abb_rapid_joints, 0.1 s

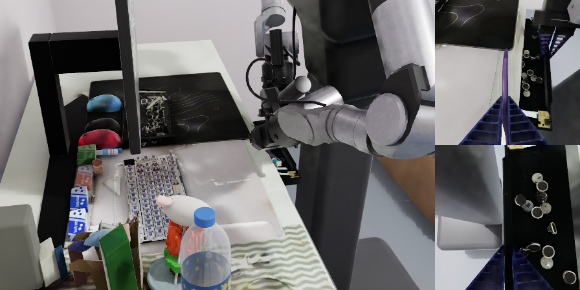R joints -6 -69 78 -120 -16 25 -104, 36 -164 -49, 1 50 -86, 100 0 1, 12. L joints -10 51 -66 -125 30 29 107, 129 -18 44, 10 -76 -64, -99 -13 0, 9. Camera 444 1051 688, -16 -85 -50, -98 18 0
T_ROB_R: MoveAbsJ [-6.3,-69.2,78.1,-119.6,-15.7,24.7,-104.1], vmax, fine, tool0;
T_ROB_R: g_MoveTo 11.7;
T_ROB_L: MoveAbsJ [-9.6,51.0,-65.7,-124.8,30.4,29.5,106.6], vmax, fine, tool0;
T_ROB_L: g_MoveTo 8.6;

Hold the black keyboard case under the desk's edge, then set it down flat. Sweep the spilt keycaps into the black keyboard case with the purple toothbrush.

T_ROB_R: g_MoveTo 0.0;
T_ROB_L: MoveAbsJ [-9.0,53.9,-65.1,-126.1,31.5,27.3,106.5], vmax, fine, tool0;
T_ROB_L: g_MoveTo 0.0;
